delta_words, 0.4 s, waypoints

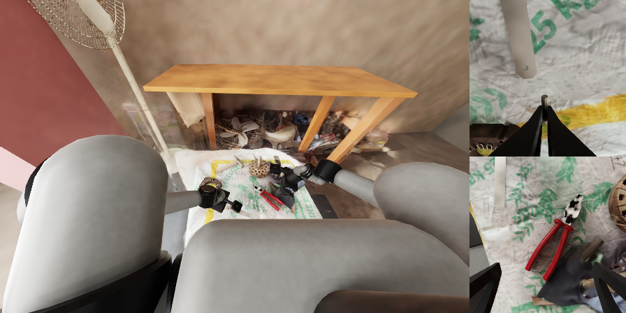R 212 552 337, -40 91 11, 26 0 97, 89. L -65 665 284, 2 100 4, -40 5 -91, 5. Base. Camera 717, 1 72 69, 100 -1 0

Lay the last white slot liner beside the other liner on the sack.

L right 48 down 2 away 72 tipaway 4 tipright 2 close 2 B500500500
